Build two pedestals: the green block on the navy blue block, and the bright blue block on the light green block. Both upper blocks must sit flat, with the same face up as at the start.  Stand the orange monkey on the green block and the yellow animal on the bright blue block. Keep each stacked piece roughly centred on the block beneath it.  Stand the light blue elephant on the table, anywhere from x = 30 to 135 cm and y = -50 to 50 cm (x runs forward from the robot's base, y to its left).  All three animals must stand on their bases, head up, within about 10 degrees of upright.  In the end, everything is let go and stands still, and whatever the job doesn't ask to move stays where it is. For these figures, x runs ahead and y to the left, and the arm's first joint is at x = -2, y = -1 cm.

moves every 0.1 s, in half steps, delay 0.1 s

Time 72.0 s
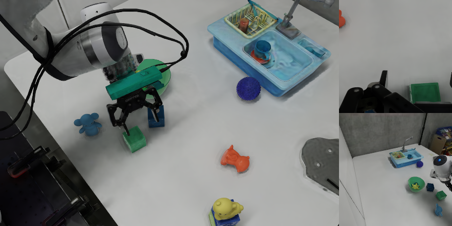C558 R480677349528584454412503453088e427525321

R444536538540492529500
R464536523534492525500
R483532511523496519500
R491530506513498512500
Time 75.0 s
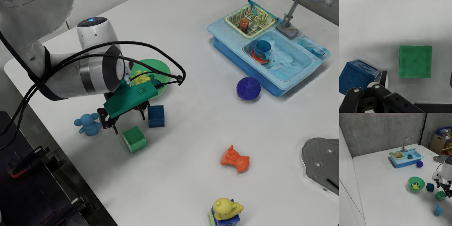C558 R470687355515596478415501448088e432526317

R512524497
R517544495
R521564494501498502500
R519574494
R516578498
R509568496
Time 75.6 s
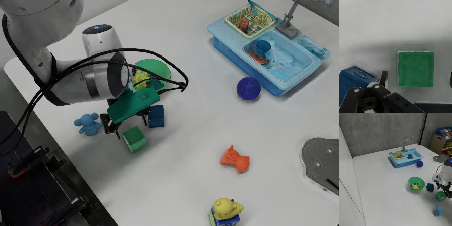C558 R472692353514596477415499448088e435529318

R504554494503500501500
R503538501
R503524507
R506516510
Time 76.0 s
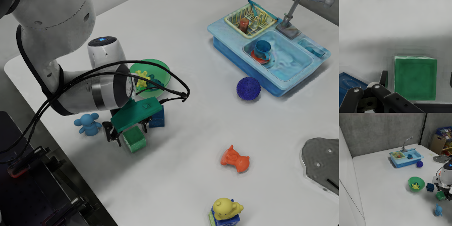C558 R471698350512596476415497447088e438534320

R506514510
R506514510505500496460
R506514510505500496460
R506512509503502497460
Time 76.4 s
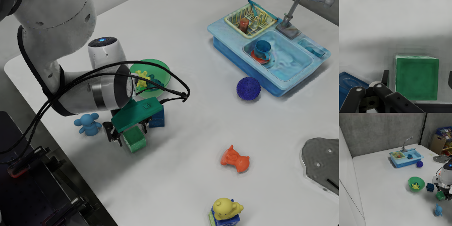C558 R472699351512596477415498447080e438534321

R502510506501502497460
R502506504501502497460
R501502502499500498460
R501502502500500500460
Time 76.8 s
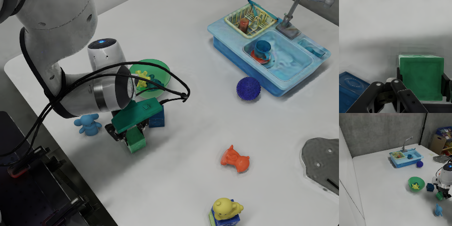C558 R472700352513596477415499447050e438535322

R501502502500500500460
R501502502500500500460
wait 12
R497490497
R490476491499500503490
R493440492
R494404496
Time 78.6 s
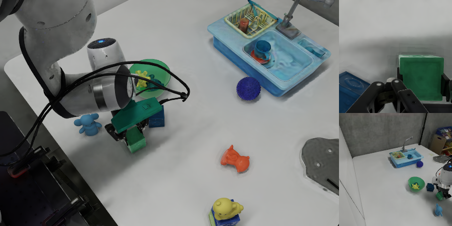C558 R472699352514596477415499447050e437534321

R506358510499508503490
R516322517498514501490
R533318534496528502490
R542330545497538503490
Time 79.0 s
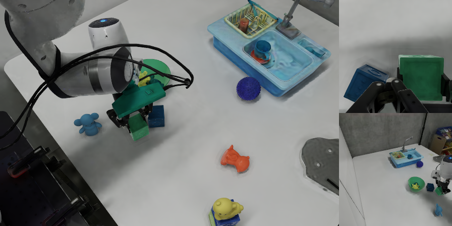C558 R476685358513597478412502453050e434527317

R549386558496546506490
R555442571497550508490
R545512562497548510490
R535562553496548510490
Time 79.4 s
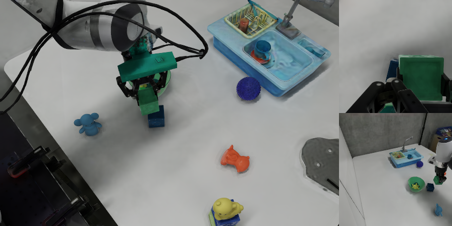C558 R485667367510597476403504475050e430522313

R516590534496536510490
R505596522496524510490
R500574511495514509490
R499550507496508506490
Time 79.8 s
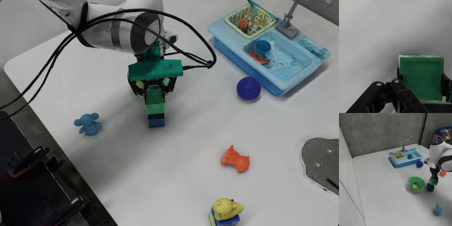C558 R489678372504597475400501491050e437532319

R499520507500506504490
R498502505
R499492503
R498488501
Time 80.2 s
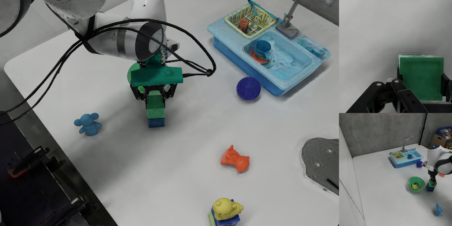C558 R489684373502596474400500493050e439537322

R496490502
R494490500
R493490499
R495490498
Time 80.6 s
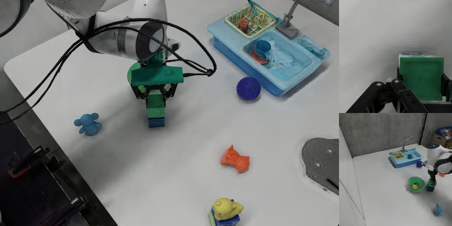C558 R489684374502597474400500494050e439537322

R497490497
R496492495
R498492494
R498492494
